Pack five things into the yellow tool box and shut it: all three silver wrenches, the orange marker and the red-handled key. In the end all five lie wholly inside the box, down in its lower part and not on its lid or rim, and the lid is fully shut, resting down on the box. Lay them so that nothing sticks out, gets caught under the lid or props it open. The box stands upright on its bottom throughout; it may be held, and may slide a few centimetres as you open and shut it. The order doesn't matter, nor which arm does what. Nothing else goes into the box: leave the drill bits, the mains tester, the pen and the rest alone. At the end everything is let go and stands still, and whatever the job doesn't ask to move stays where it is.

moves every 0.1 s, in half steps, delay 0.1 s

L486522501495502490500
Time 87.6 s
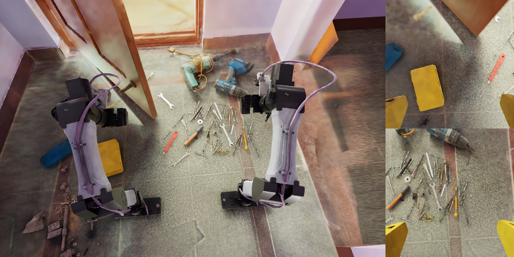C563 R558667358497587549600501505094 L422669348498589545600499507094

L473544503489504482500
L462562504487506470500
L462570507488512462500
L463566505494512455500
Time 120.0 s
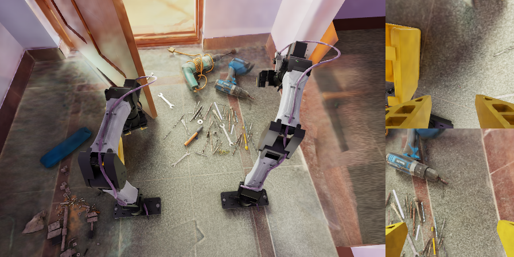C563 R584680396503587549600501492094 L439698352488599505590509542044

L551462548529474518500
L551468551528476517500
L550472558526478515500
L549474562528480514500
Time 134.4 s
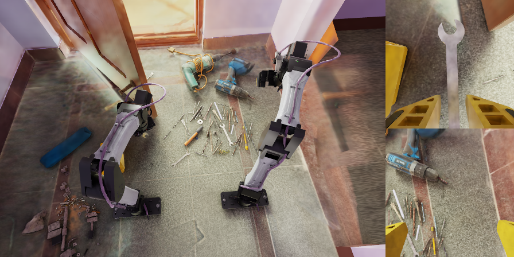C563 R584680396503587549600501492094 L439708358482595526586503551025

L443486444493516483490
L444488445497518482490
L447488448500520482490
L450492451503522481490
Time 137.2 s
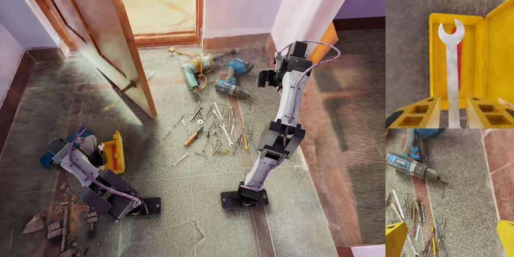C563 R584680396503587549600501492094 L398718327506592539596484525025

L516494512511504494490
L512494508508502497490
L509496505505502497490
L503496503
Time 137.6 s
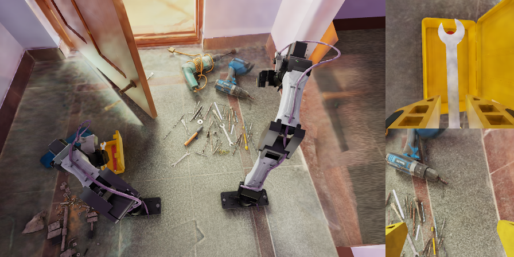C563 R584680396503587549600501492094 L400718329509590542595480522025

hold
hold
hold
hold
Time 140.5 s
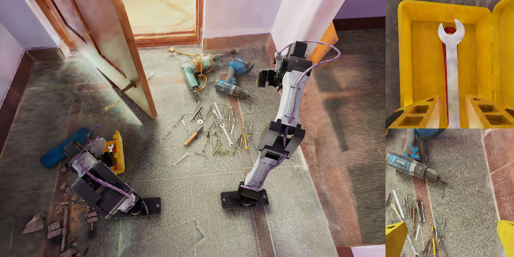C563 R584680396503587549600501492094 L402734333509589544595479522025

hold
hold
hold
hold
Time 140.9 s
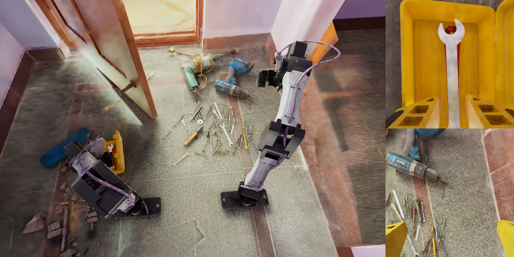C563 R584680396503587549600501492094 L402735333509590543595480523025

L501500499500500500514
L501500499500500500508
L500498500500500500507
hold
hold
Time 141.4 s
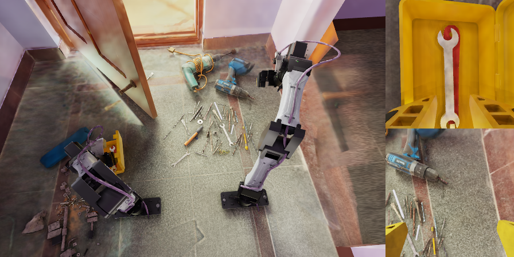C563 R584680396503587549600501492094 L402735333509590543595480523033

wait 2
L494480498
L489460498
L484436494
L481416494
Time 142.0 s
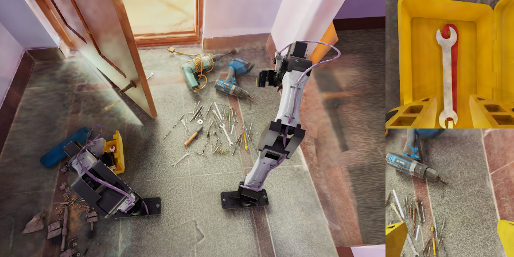C563 R584680396503587549600501492094 L402733333510590542595479523033

L483406493496498502500
L488406495489494501500
L510412501481494497500
L533422502474494493500
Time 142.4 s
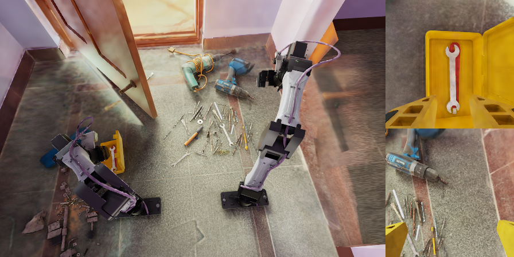C563 R584680396503587549600501492094 L397719334506590542595482524033

L561438503470498489500
L572448503468496488500
L579466498467496489500
L582476498465494491500
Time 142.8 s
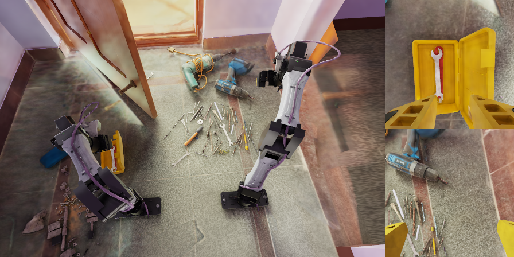C563 R584680396503587549600501492094 L406707339509594533596483523033

L581486499466494494500
L578490502466494496500
L577498504466494499509
L574500504469492502509
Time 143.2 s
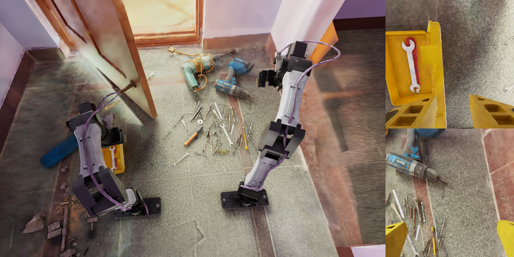C563 R584680396503587549600501492094 L421705342513598518596483521035

L574504504471492506505
L573506506474492509500
L571508507477492511500
L570510509477490514500
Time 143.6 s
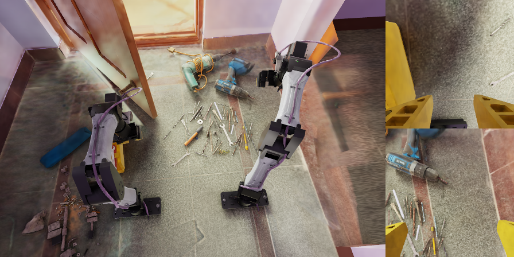C563 R584680396503587549600501492094 L436707344512599505597487519041

L569512510480490517500
L567512512483490519500
L566514510486488522500
L566512510489488522500
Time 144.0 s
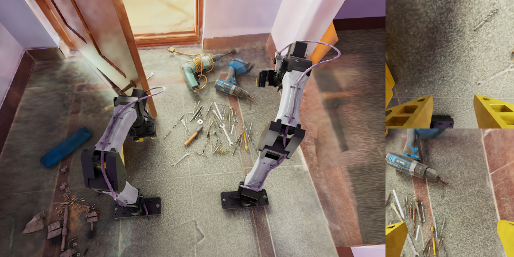C563 R584680396503587549600501492094 L450710347506600496598495518041

L566514513493488523500
L566514513494488524500
L565516515497488524500
L563516513500488524500
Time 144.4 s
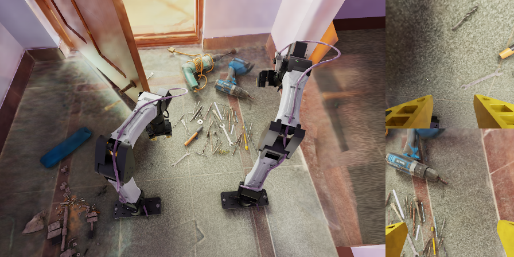C563 R584680396503587549600501492094 L465713349497600493598504519041

L563516513503488524500
L563516513506488524500
L563516516510488522500
L562516515511488521500
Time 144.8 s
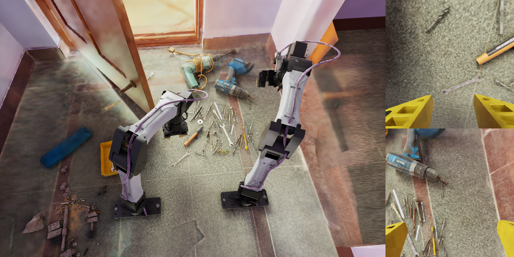C563 R584680396503587549600501492094 L479716352490599495597511520041

L562518518512488519500
L564518522514490518500
L564520522517490517500
L565522520518490516500
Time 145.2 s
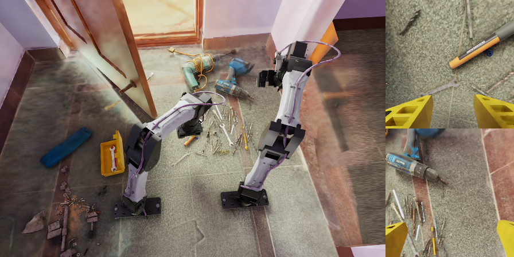C563 R584680396503587549600501492094 L492720354485599501596515523041

L565522520519490514500
L565522523519490512500
L567522524520490510500
L564522525522492509500
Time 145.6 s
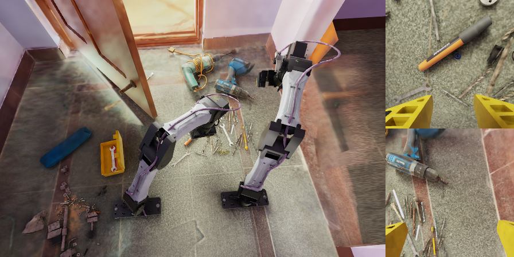C563 R584680396503587549600501492094 L506723356482598509595515526041

L565524523523492507500
L566526522523494507500
L569526524523494504500
L571528526524494503500
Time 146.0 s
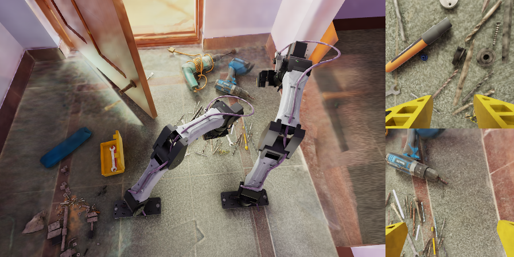C563 R584680396503587549600501492094 L520727358483597518595512528041

L540520522520494504500
L532518521519494503500
L528516520517494505500
L537516522519496503500
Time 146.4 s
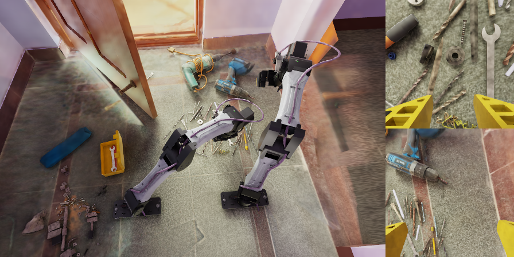C563 R584680396503587549600501492094 L530730360485595526595507530041

L524518516514496505500
L516518509512498505500
L511514512512496505500
L514512518513496503500
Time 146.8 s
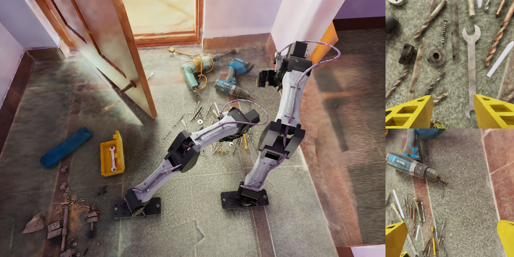C563 R584680396503587549600501492094 L536732360487594531595503530041

L514514518513496503500
L511516512510498504500
L509516511509498505500
L509512511510498504500
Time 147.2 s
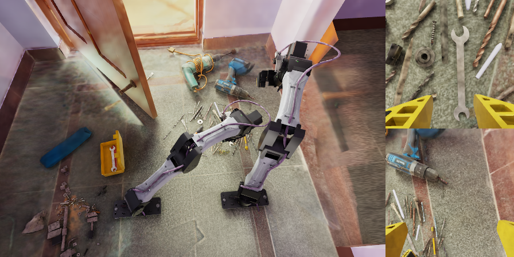C563 R584680396503587549600501492094 L540733361489593534595500531041

L509512514510498504500
L501512511507498507500
L498512511507498507500
L492512509506498508500
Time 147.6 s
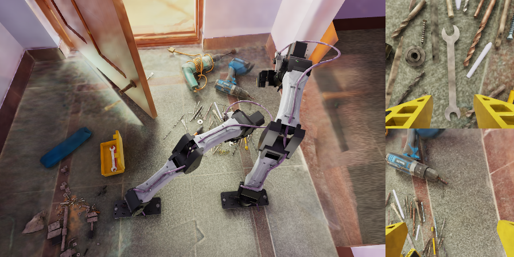C563 R584680396503587549600501492094 L543733362491593536595497531041

L488512508505498510500
L486512506505498510500
L486512506505498510500
L490510505503498508500
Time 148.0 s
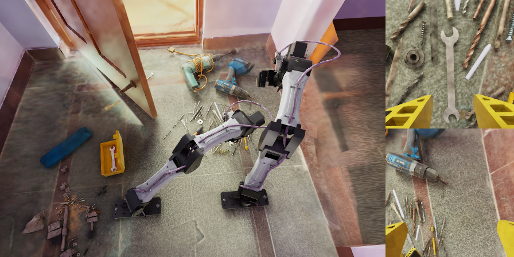C563 R584680396503587549600501492094 L542733362490592537595498532041

L492510503502500507500
L494506500
L496498499
L499494499
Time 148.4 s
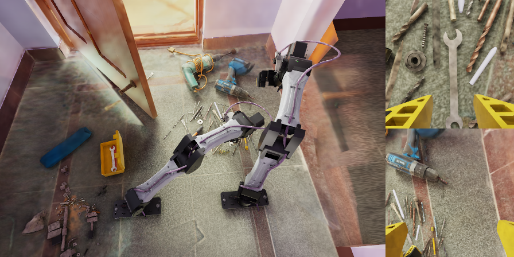C563 R584680396503587549600501492094 L541735363487591538595500532041

L499496499
L499496499
L500496500
L500496500
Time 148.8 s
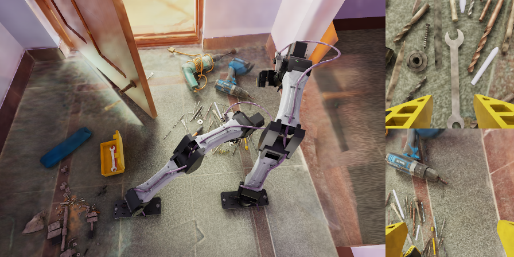C563 R584680396503587549600501492094 L541735363486591538595501532041

L500496500
L500496500
L500496500
L500496500
L501494501
L503494500
L504492501
L504492501
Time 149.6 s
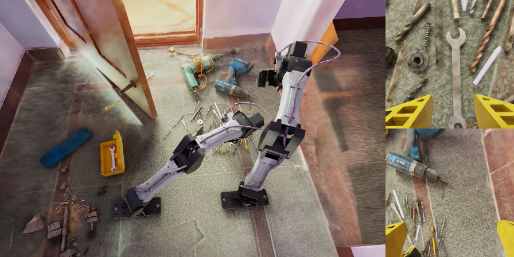C563 R584680396503587549600501492094 L541736363486591538595502532041

L507504498
L512516495
L511518494
L510524495
L505530497
L504530498
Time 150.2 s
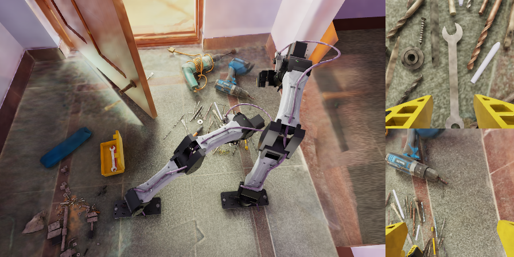C563 R584680396503587549600501492094 L542738362486591538595501531041

L503520500
L504518501
L504518501
L504520501
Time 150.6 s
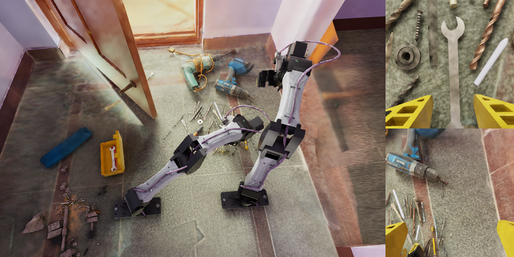C563 R584680396503587549600501492094 L542741362486591538595501531041

L503524500
L503520500
L501516499
L500514497
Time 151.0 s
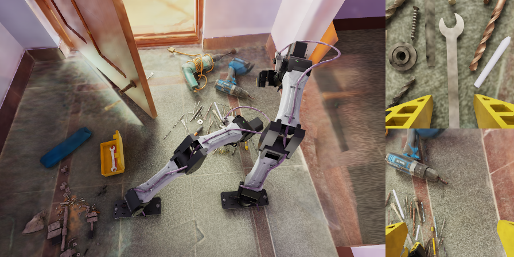C563 R584680396503587549600501492094 L542742362487591539595501531041

L498516496
L498516496
L498514496
L498514496
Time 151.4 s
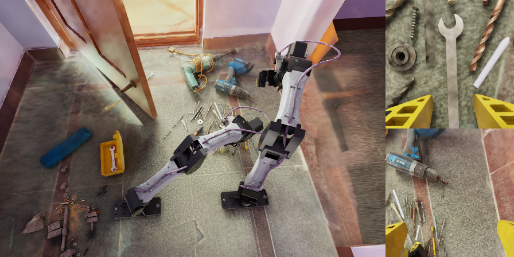C563 R584680396503587549600501492094 L542742362487591539595500531041

L498514496
L498514496
L498514496
L498514496
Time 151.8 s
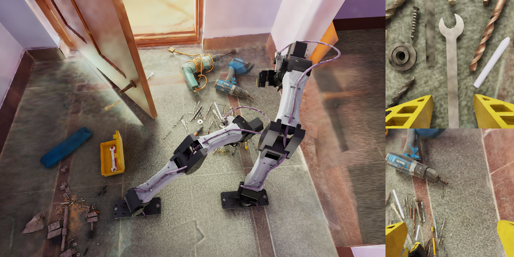C563 R584680396503587549600501492094 L542742362487591539595500532041

L497514497
L498512496
L497512497
L498512496
L497512497
L498512496
L497512497496500502460
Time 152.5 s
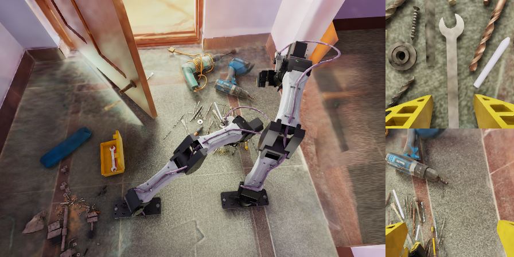C563 R584680396503587549600501492094 L542742362487591540595500532041

L497512497496500502460
L498512496496500502479
L497512497496500502479
L500512497496500502479
L500494497
L500474497
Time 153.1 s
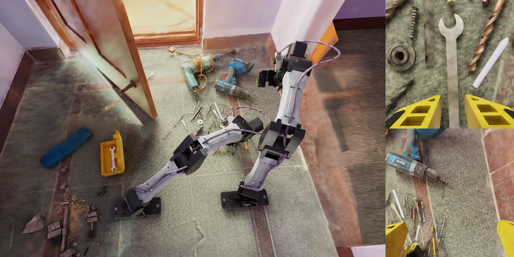C563 R584680396503587549600501492094 L542742363487591540595500532023

L498452496
L496430496
L494414500504500498490
L493406505508500497490
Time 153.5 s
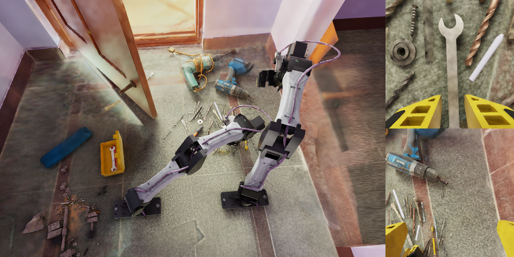C563 R584680396503587549600501492094 L543741361487592536595501532023

L489426503508500499490
L492432506510500498490
L498438509510500495490
L498440511511500494490
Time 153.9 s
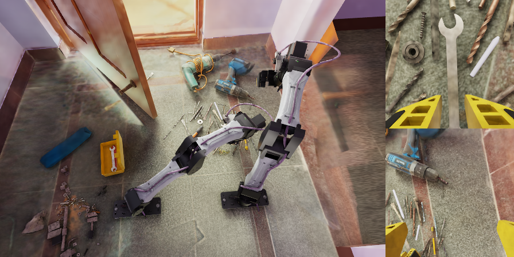C563 R584680396503587549600501492094 L542736361486593535595502532023

L501440511511500494490
L501440511511500494490
L502440513512500492490
L502442513512500492490
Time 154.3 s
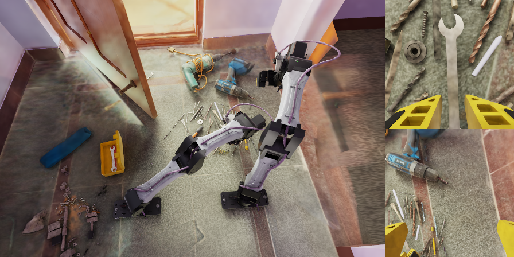C563 R584680396503587549600501492094 L542736360486593535595502532023

L502454513511500494490
L501482508506500500490
L499512504
L497524500
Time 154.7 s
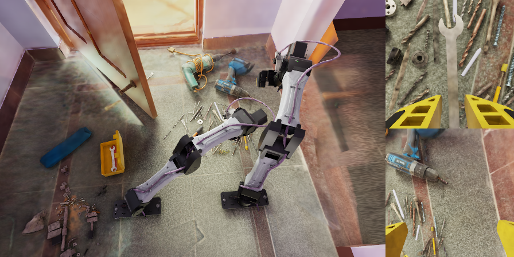C563 R584680396503587549600501492094 L543725362491591541595495532023

L496534499496500507490
L496536496496500507490
L496536496496500507490
L497528497498500506490
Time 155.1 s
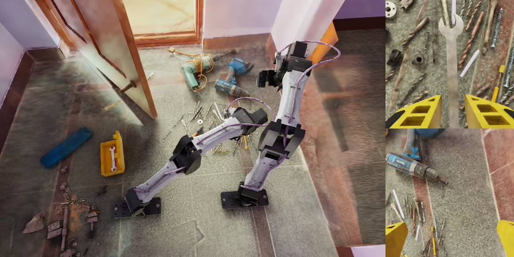C563 R584680396503587549600501492094 L543726362490591541595496532023

L500514500
hold
L501494501
L501494501
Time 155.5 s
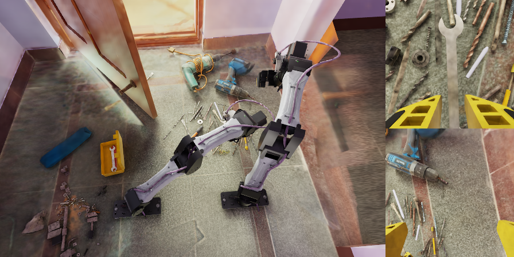C563 R584680396503587549600501492094 L542730362488591539595499532023

L501492501
L504488501
L504488501
L504488501
L504488501
L504488501
L504488501
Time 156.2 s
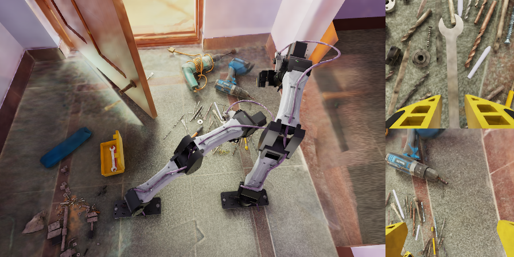C563 R584680396503587549600501492094 L542730362487591539595500532023

L501490501
L501494501
L500494500
L499494499
L499494499
L488478492497500500490
L478460483
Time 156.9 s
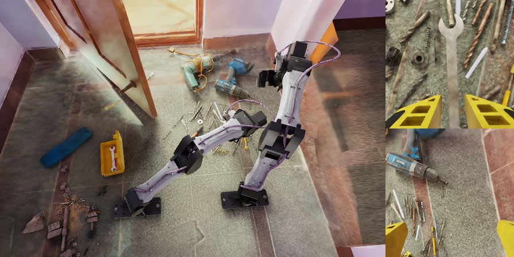C563 R584680396503587549600501492094 L542730362488591540595499532023

L460442478494500500490
L449428479493500499490
L441428485491500498490
L435438485489502498490
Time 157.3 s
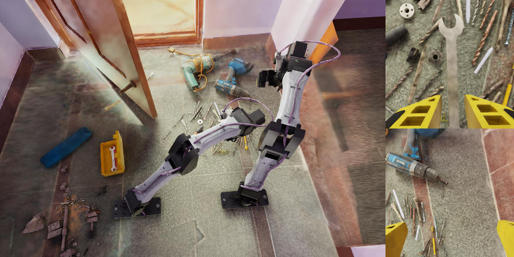C563 R584680396503587549600501492094 L537721359488591539595499532023

L424454492486500501490
L421462499483500501490
L422468500483500501490
L419470498483502501490
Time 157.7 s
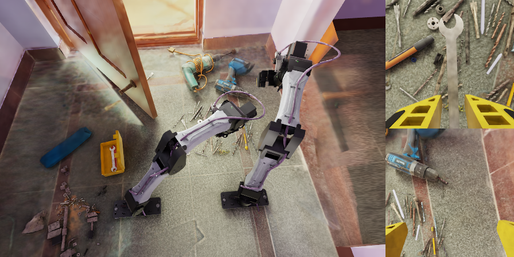C563 R584680396503587549600501492094 L526711359488592537595500533023

L416472495483502501490
L417472494483504501490
L418474496484504500490
L417478494483504501490
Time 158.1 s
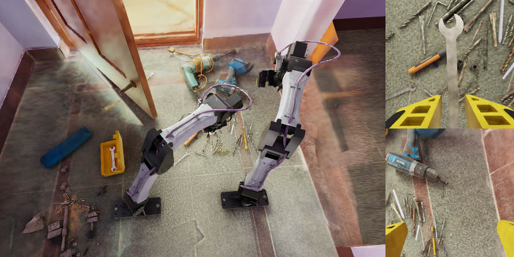C563 R584680396503587549600501492094 L515706360487594533594501534023

L416484492482504500490
L416484492483504498490
L414488488483506498490
L416488487483506498490
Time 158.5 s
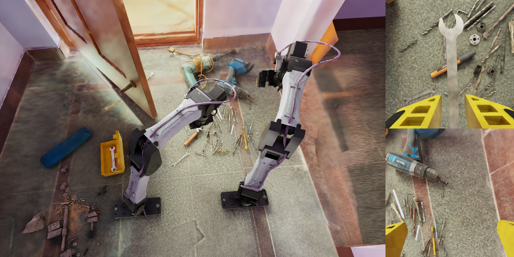C563 R584680396503587549600501492094 L501701361487595529594503534023

L420488485484506497490
L420492485484506497490
L420496482483506495490
L419496479483506495490
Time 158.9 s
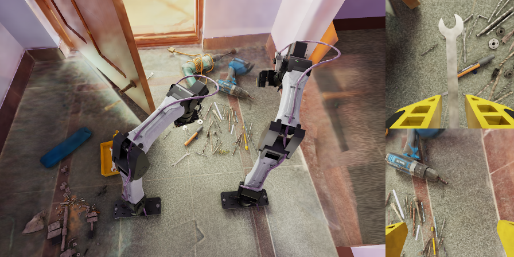C563 R584680396503587549600501492094 L485697360487596525594504534023

L421498478484508494490
L421498475484508494490
L423502472485508492490
L425502473487508491490
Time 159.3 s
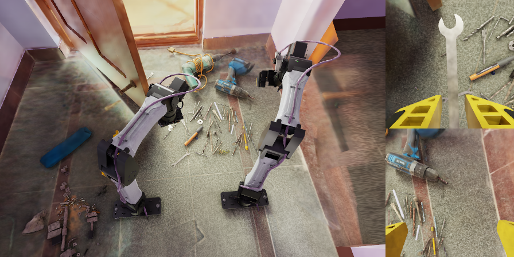C563 R584680396503587549600501492094 L470694358488597521594504535023

L426504469487508491490
L429506469488510489490
L430508465489510488490
L433510464489510488490
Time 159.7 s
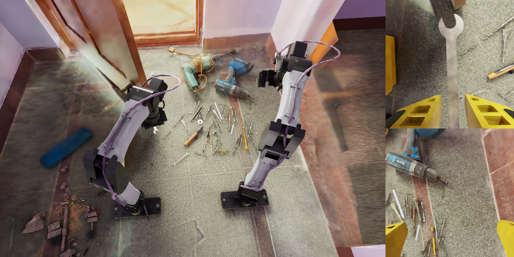C563 R584680396503587549600501492094 L455693354490598518594503535023

L436510464492510485490
L438510464494512486490
L440514460496512486490
L441514461498514485490
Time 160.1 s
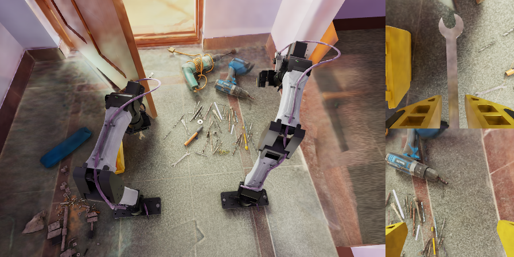C563 R584680396503587549600501492094 L442694348494599515594501535023

L444516461500514484490
L447516464503514484490
L450520463508516485490
L450522466510516485490
